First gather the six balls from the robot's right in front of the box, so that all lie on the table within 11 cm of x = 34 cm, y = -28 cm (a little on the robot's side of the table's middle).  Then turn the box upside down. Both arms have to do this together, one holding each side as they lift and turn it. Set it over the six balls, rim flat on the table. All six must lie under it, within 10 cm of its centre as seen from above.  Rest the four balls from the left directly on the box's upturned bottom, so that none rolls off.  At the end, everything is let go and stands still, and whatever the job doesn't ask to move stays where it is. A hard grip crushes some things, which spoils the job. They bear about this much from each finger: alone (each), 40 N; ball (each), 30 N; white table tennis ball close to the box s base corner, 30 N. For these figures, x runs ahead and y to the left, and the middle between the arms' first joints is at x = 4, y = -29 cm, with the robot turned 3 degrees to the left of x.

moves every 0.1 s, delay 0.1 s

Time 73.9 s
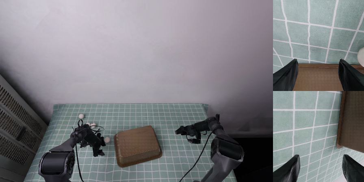C547 R573720350437577514422439484055 L447727327531595490505508600055

L497490532522542513500
L499488533522542513500
L502486535522543513500
L505484537521543514500
L507482539521543514500
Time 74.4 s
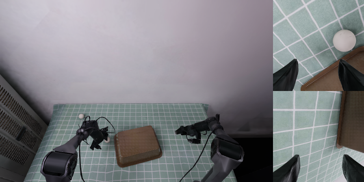C547 R573720350437577515422439484055 L446723337511599501560492580055

L507496532516531510500
L506512525512520506500
L505514517507511503500
L505510511504506501500
L504504507503504500500
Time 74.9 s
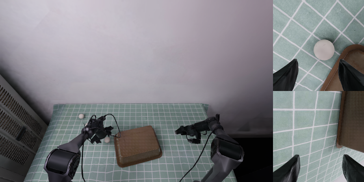C547 R573720350437576515422439484055 L447724344504599511579490561055

L504503506503504500500
L504502507503504500500
L504502507503503500500
L504502505502502500500
L502501503
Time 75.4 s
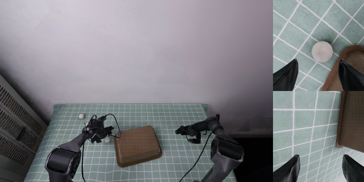C547 R573720350437576515422439484055 L448725345504599513580489559055

L501500502
hold
hold
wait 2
L503512502
L506523503
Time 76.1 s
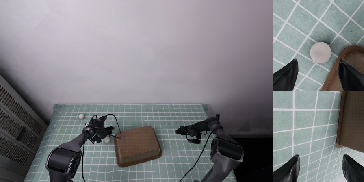C547 R573720350437576515422439484055 L448725346504599514581489558055

L506532504
L504536502
L502528502
L501520501
L500510500
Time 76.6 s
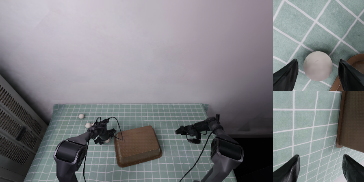C547 R573720350437576515422439484055 L450737347504599514582489556055

L500504499
L500502498
L500502497
L500502497500499499496
L500502497
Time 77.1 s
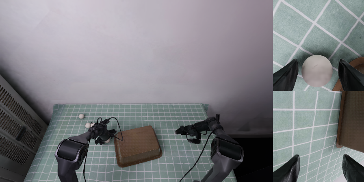C547 R573720350437576515422439484055 L450739348504599514582489556054

L500501498500499500489
L500499499500499500489
L500499500500499500489
L500499500500500500492
L500499500500500500495
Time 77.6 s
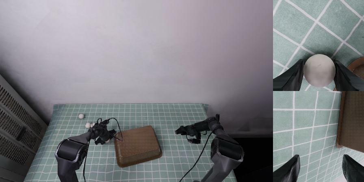C547 R573720350437576515422439484055 L450739347504599514581489557039

hold
L500489499500500500495
L500480498500500500507
L504464496500503500500
L508451495501507500500
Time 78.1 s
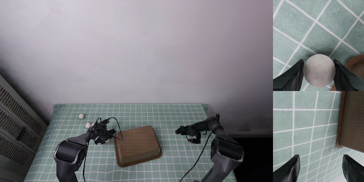C547 R573720350437576515422439484055 L450734347504599515581488557039

L522441495503519502500
L534436494504530503500
L547446495505539504500
L554457496506543505500
L558472497507544505500
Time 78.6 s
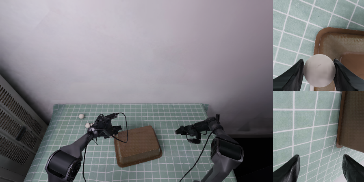C547 R573720350437576515422439484055 L466712346509598518597487521039

L559482499507544505500
L560492500507544505500
L561498501507544505500
L565501502507544505500
L570503502507544505500
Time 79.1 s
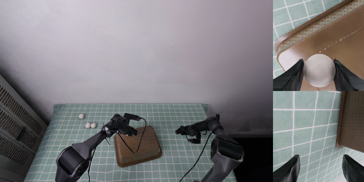C547 R573720350437576515422439484055 L493708346517596521591493459039

L566507502506537504500
L559511501504530504500
L543515501502519502500
L531517500501510501500
L517514500500505501500
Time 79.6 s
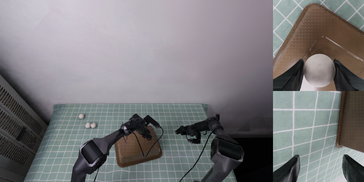C547 R573720350437576515422439484055 L515714347520596519568500427039

L511510502
L507504504
L505502504
L504501503
L503501502
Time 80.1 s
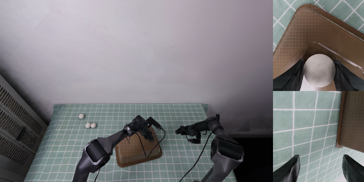C547 R573720350437576515422439484055 L517716347520596518568500426039

L503501502501500499518
L503500502501500499518
L503500502501500499509
L502499501
L501498501
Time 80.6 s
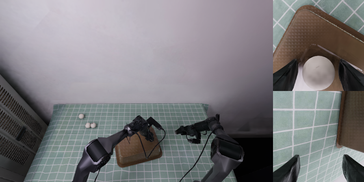C547 R573720350437576515422439484055 L518717347521596519567500426056

hold
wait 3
L498485498
L496472496
L480466498500502501500
L464464501499503503500
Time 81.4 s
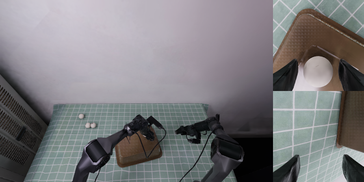C547 R573720350437576515422439484055 L518711347522595520567500426056

L443475508499505505500
L426486514498506507500
L417496516498508508500
L416499516498509508500
L417500515498510508500
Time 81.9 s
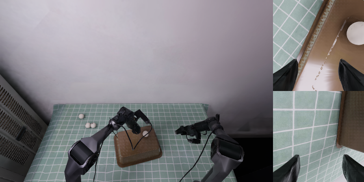C547 R573720350437576515422439484055 L490703355517597520560506420056

L418500515498511509500
L418502514497512509500
L419503513497512509500
L419506513497512509500
L420508513497512508500
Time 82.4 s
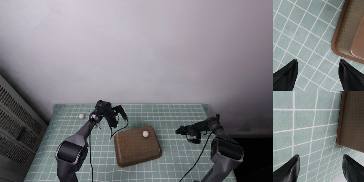C547 R573720350437576515422439484055 L457703365509598519546513412056

L421515514496512508500
L422522515496511508500
L429534516496510508500
L434544517497509507500
L454548514498507505500
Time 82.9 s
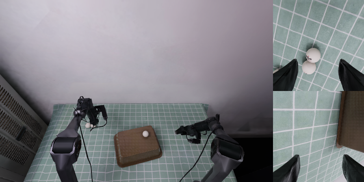C547 R573720350437576515422439484055 L427713372501599515531514406056

L470547511499506504500
L486531504499503502500
L493517499
L497507496
L497504495
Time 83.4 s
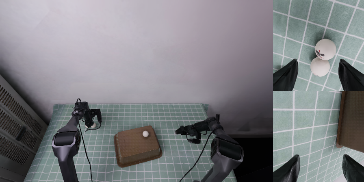C547 R573720350437576515422439484055 L420724376499599516526516405056

L497505495
L497504496
L497502497
L498502497
L499501498
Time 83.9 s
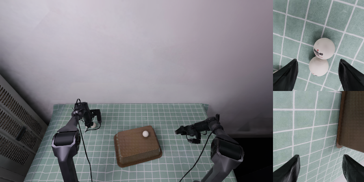C547 R573720350437576515422439484055 L419724375499599515526515405056

hold
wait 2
L503512500
L506524499
L506533501
L505536504
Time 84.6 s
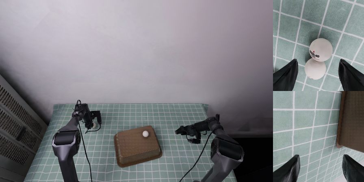C547 R573720350437576515422439484055 L419731373499599513526513404056

L505527506
L504518506
L504509505
L504504504
L504501503501501500495
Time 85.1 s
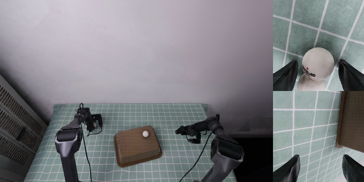C547 R573720350437576515422439484055 L419739374499599514526514404056

L504500502501501500495
L504499502501501500489
L504499502501500500489
L504499502501500500489
L502499501501500500493
